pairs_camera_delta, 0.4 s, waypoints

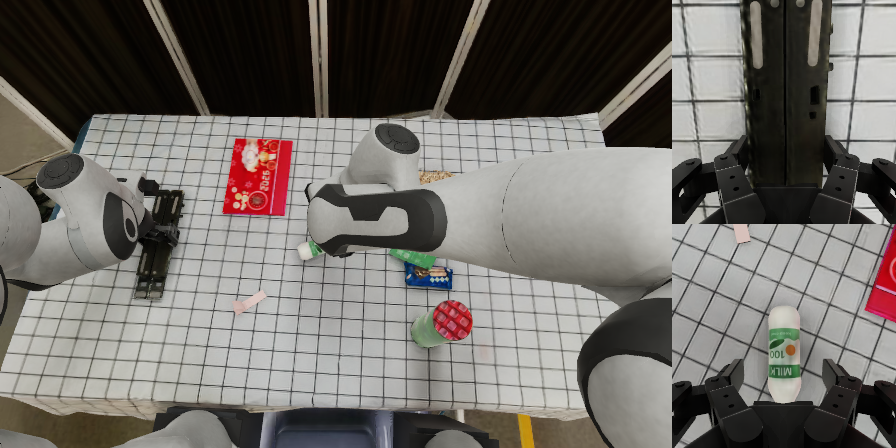R -15 25 813, -32 46 83, -34 -87 35, 70. L -409 38 868, 1 36 93, 100 5 -3, 61. Camera 838, 0 -37 -93

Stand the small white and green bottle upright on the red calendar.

R: position x=-6 y=+15 z=+37 rotation rx=+0.2 ry=-0.1 rz=+0.2 grip=+1 | L: position x=+0 y=-6 z=-13 rotation rx=-0.3 ry=-0.3 rz=+0.0 grip=+24
